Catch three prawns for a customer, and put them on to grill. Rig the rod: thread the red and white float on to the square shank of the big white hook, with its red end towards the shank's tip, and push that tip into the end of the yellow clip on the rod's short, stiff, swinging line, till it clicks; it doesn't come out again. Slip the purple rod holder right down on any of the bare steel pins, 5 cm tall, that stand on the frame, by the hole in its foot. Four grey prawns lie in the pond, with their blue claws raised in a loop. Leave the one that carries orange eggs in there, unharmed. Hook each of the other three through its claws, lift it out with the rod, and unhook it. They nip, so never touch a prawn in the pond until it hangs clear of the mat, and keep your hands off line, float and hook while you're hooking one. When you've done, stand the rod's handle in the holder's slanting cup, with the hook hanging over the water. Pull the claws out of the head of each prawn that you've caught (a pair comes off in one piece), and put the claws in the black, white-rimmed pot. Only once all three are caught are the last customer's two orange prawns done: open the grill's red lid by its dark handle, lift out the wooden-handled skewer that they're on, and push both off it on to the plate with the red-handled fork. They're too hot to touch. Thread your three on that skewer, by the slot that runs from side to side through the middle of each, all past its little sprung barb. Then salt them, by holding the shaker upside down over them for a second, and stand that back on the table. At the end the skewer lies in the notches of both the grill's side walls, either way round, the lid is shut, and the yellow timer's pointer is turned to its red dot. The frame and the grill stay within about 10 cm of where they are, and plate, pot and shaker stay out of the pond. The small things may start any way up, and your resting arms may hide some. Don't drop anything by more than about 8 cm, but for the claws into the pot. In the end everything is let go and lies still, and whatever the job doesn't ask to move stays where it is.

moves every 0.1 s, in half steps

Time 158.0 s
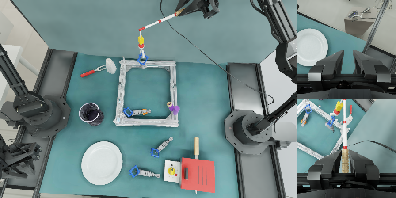C568 R527605369432573494456466583015 L402651244515582444404498471019

R497482460495516496490
R499480453495518496490
R500482444494520495490
R501484439492524493490
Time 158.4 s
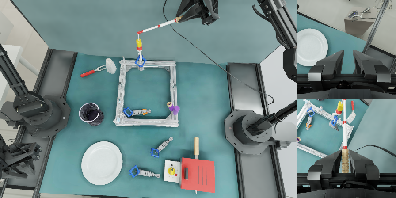C568 R527606362436577498465474590015 L402651244515582444404498471019

R502486430492528493490
R503488425491530492490
R504488419492534493490
R505492418492534493490
